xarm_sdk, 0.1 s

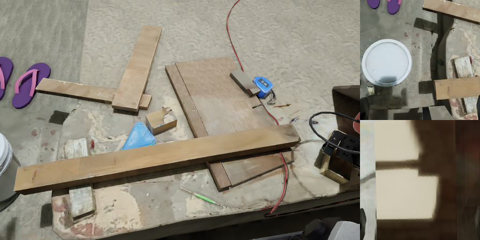R 204 -536 32, 33 -27 -90, -64 -77 -1, 98. L 270 351 316, 46 -1 -89, 0 -100 2, 98. Camera 54 -4 559, 50 -14 -85, -14 -99 8
right.set_servo_cartesian([204.3, -535.5, 32.1, -179.6, -25.3, -39.7])
right.set_gripper_position(844)
left.set_servo_cartesian([270.5, 350.9, 316.2, 179.0, -27.6, 0.5])
left.set_gripper_position(850)

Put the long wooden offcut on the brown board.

right.set_servo_cartesian([210.2, -538.4, 24.5, -179.7, -25.4, -39.4])
right.set_gripper_position(850)
left.set_servo_cartesian([270.4, 350.9, 316.2, 179.0, -27.6, 0.5])
